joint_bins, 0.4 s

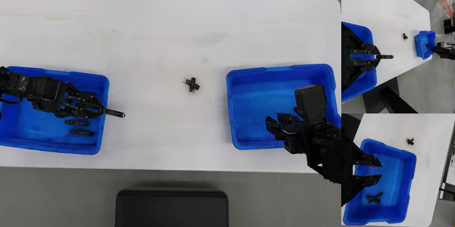R joints -93 -79 110 -124 -112 38 -38, 394 -280 116, 39 10 -91, 29 -96 2, 25. L joints -54 63 -70 -86 28 -6 -70, 414 210 121, -13 -69 -72, -98 19 0, 13. Camera 300 8 851, 14 0 -99, 2 -100 0

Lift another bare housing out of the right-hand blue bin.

136 117 133 126 129 104 113 59 132 141 130 140 131 116 127 0
